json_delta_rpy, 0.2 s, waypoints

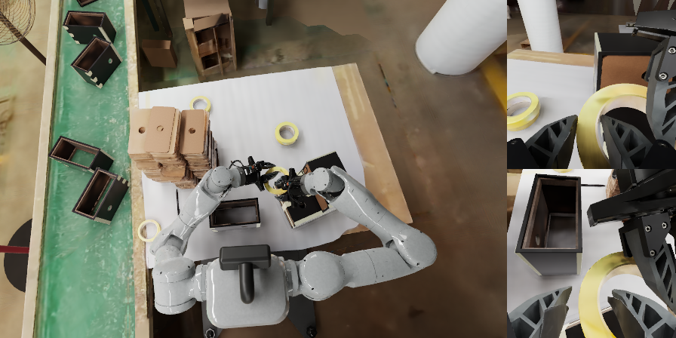R 314 -137 197, 9 61 -79, 100 -3 9, 42. L 405 -128 197, 26 -87 -42, -96 -29 0, 22. Camera 46 -18 1278, 32 -2 -95, -5 -100 0

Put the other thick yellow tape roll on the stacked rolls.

{"right": {"position": {"x": -1.2, "y": 7.4, "z": -11.6}, "rotation": {"roll": 0.0, "pitch": 0.0, "yaw": 0.5}, "grip": 0.00}, "left": {"position": {"x": 0.1, "y": 0.1, "z": 0.0}, "rotation": {"roll": 0.0, "pitch": 0.0, "yaw": -0.1}, "grip": 0.00}}
